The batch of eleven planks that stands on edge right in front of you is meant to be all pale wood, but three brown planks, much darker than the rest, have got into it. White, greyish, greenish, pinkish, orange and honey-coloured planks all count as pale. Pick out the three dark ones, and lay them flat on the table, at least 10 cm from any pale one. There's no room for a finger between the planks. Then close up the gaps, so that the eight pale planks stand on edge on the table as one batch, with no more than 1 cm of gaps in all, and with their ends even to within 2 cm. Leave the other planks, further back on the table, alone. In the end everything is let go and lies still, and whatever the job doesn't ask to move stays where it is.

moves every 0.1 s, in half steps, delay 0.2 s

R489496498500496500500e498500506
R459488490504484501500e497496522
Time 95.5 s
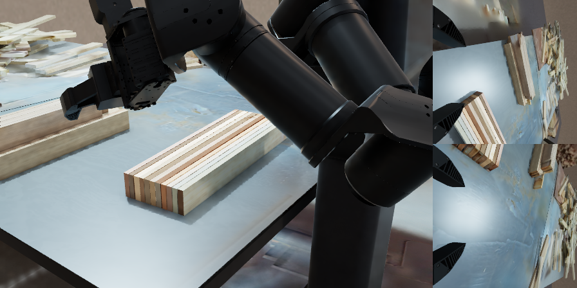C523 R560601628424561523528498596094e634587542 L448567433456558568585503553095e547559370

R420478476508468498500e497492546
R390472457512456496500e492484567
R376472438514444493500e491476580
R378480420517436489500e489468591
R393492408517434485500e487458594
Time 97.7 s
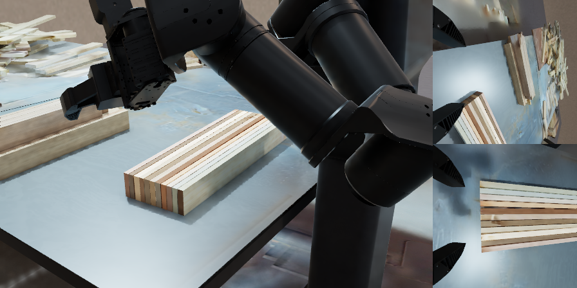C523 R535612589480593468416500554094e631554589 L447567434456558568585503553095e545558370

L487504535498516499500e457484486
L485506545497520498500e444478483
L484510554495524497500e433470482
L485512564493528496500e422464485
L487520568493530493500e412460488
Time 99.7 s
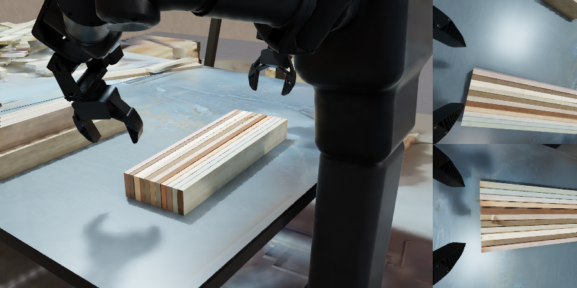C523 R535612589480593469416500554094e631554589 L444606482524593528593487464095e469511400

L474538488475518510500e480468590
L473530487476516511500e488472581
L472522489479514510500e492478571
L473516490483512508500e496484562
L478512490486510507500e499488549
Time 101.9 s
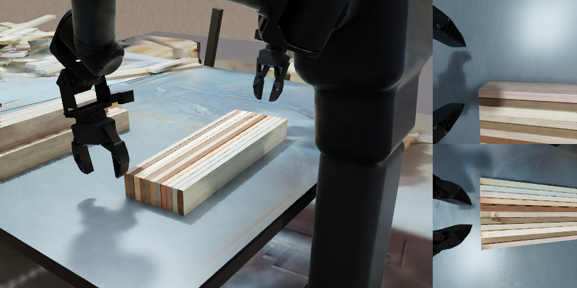C523 R533612590480593468415500553036e629554589 L434627481513599492584485449095e461505436

R496502507 L507514512
R494502506 L510504518
R495504504 L510498521
R495502504 L510500521
R495502504 L515500521
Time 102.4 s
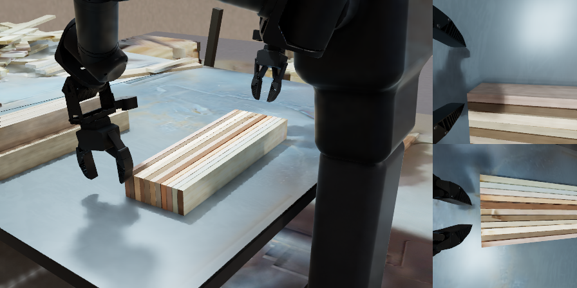C523 R532613591480593469416500554036e628554590 L436630483513599492584485449095e460508439

R493502503 L515500524
R493504503 L517500528
R495502504e494494506 L517500528
R495502504e493492507 L517500528
R496502507 L517500528
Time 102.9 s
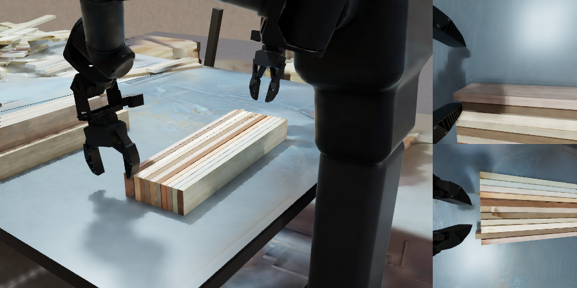C523 R530613592480593468416500553036e627555590 L439630488513599491585485449095e461508443

R495502504 L517500528
R495502504 L517498528
R495504504 L517498528
R495504504 L515500529
R493502503 L515500529
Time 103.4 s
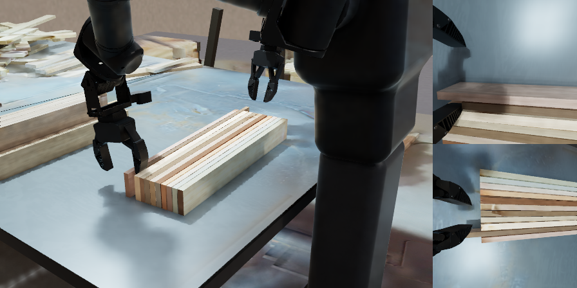C523 R529614593480593469416500554036e625554591 L443630495513599491585485449095e461508448

R493502503 L516500527
R495502504 L517498528
R495502504 L517498528
R495502504e493492507 L516500530
R494504501e493492507 L515500529
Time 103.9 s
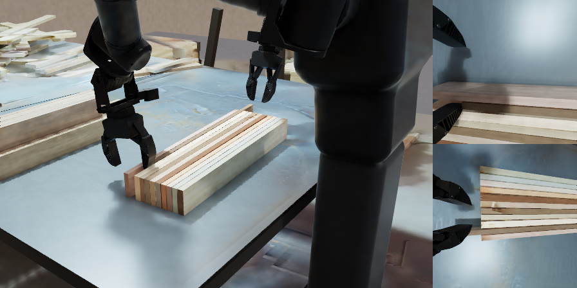C523 R528614594480593469416500554036e624555591 L446630500513599491585484449095e462509452

R496502507 L516500527
R496502507 L516498527
R495502504 L516498527
R496504502 L516498530
R493502503 L517500528
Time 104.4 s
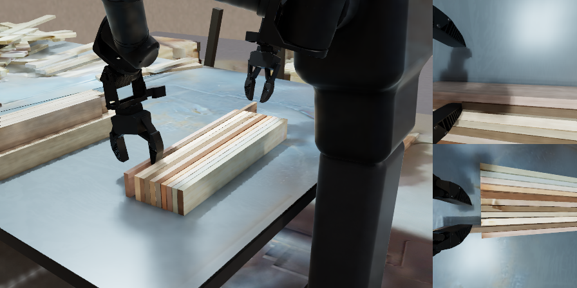C523 R527614594480593469416500554036e623554592 L450630506513599491584484449095e463509457

R495502504 L516500527
R495502504 L516500527
R495504504 L515500529
R493504503 L516498530
R493502503 L517498528
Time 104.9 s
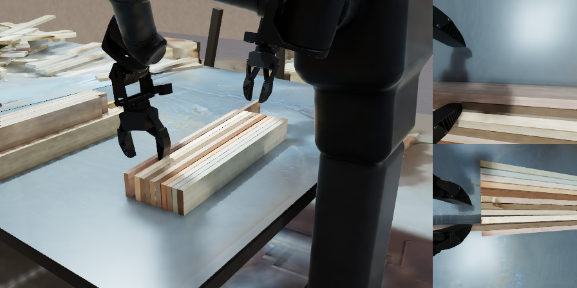C523 R526615595480593469416500554036e621555592 L453630513513599491584485449095e464511461

R495502504e491492506 L516498527e502514511
R495502504e493492507 L515500524e500516507
R499502504501498498500 L514500519
R498502503 L504492505
R496502502 L498484499
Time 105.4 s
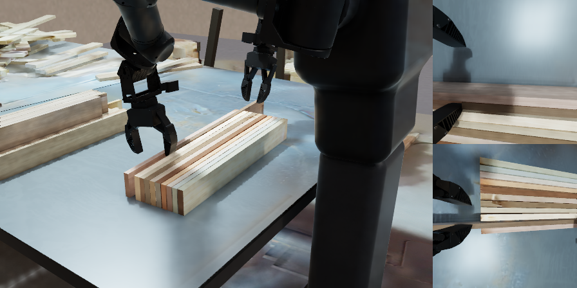C523 R524615596480593468415500553036e620555592 L457630519513599491584485449095e465512464

R496502502 L496484495
R496502502 L494486494
R496502502 L495486492
R496502502 L494486494e494500484
L496490495e494504484
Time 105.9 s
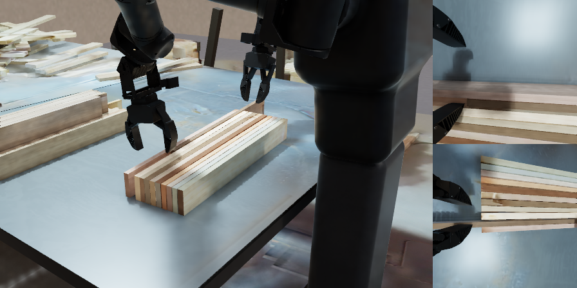C523 R524616596480593469415500553036e619555592 L457628518513599492584485448095e465511463

R492492505 L501488496
R486484507 L498482492
R481480511 L492476490
R482482512e483488511 L490476489
R490490508e490488508 L494486491
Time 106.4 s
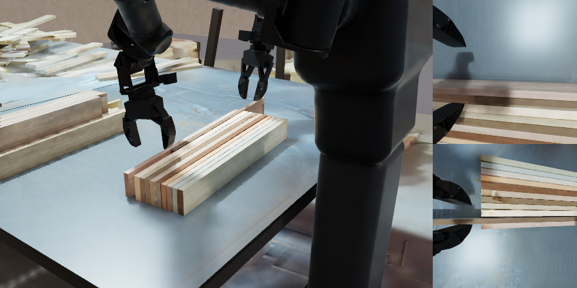C523 R522614598481593468415500552036e617555593 L456624516513599492584484448095e464510460

R497498508 L496494495
hold
hold
hold
hold
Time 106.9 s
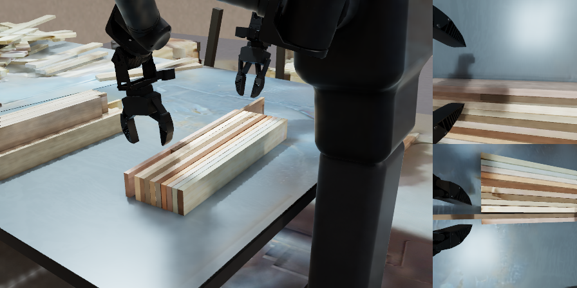C523 R520612599480593468415500553036e615554594 L455622515513599492584485449095e464508458

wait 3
R500512500 L497500491
R499522502 L494502480
R500530500 L493502474
R499530502 L493500474
R500532500 L492500476
R500532500 L492500476
R501530498 L494500477
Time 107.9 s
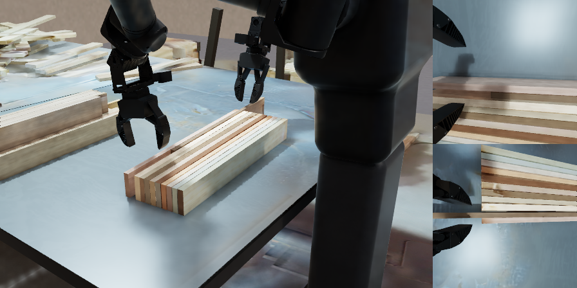C523 R519617599480593469415500553036e614556593 L453622509513599492584485449095e463507454

R501530498 L494500477
R503530499 L494500477
R503532499 L492500476
R503520499498498499464 L492500476
R502508497498498499464 L493500474
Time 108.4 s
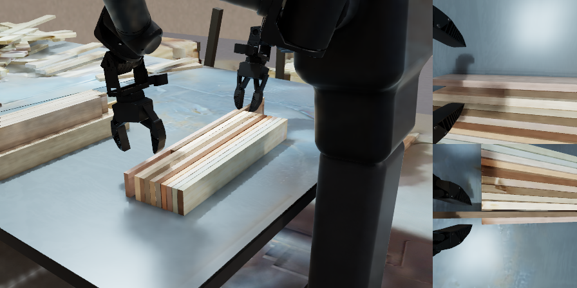C523 R519625600480593469415500553036e613558592 L451622503513599492584485449095e462506448

R500500500500500500474 L495500475
R500500500500500500489 L495500475
R500500500500500500489 L494500477
R500500500500500500489 L492500476
R500488500 L495500475
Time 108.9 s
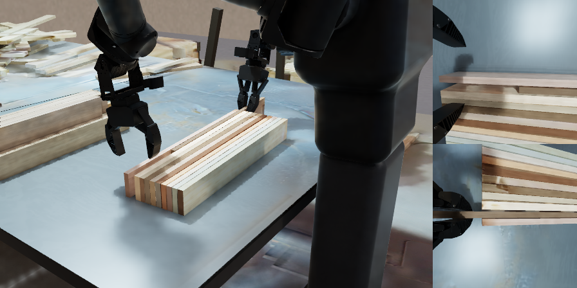C523 R519627599481593468415500552011e613559592 L449622496513599492584485449095e461505442

R500478500 L495500475
R499468502 L495500475
R499466502 L493500474
R499468502 L493500474
R499468502 L495500475
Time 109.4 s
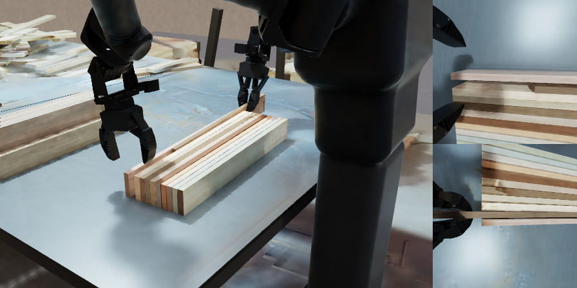C523 R520623599481593468415501552011e613558592 L447622490513599492584485449095e461504437

R499468502 L495500475
R498468503 L494500477
R499478502 L497500486
R499480502 L498500489
R499478502 L495500485
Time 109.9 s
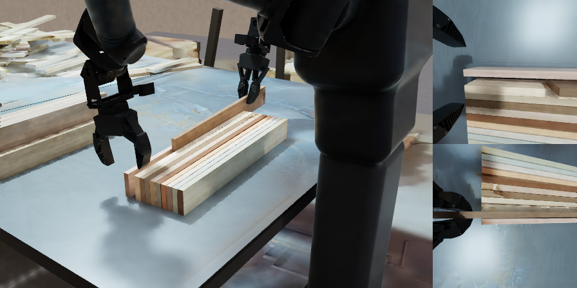C523 R520617599481593468415501552011e614555593 L446622483513599492585485449095e461504431

R498478503e503480509 L495500482
R499480502e503480509 L497500486
R501482503 L499500487
R500482500 L497500486
R500484500 L498500489
